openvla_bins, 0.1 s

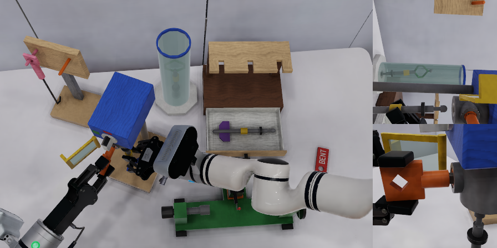R -117 64 855, -79 -9 60, 38 -85 37, 16. L -152 82 739, 60 -75 29, -9 -43 -90, 32. Camera 914, 0 -39 -92

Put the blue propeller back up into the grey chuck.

128 128 128 128 128 128 3 128 128 128 128 128 128 101
